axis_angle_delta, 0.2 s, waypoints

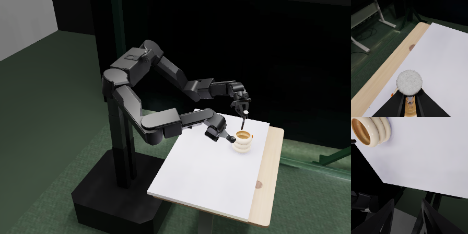R 630 -165 228, -17 55 -82, -31 -82 -48, 41. L 743 45 227, 48 -66 -58, -83 -56 -5, 12. Base. Camera 917 -1472 1242, -29 77 -56, 94 35 0

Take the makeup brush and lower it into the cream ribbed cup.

right position: 0.0 0.0 -0.1; rotation: 0.73 0.27 -0.63 0.5; gripper: 4.2
left position: 1.1 0.3 -0.1; rotation: 0.02 0.94 0.35 2.3; gripper: 0.0
base: 0.0 0.0 0.0
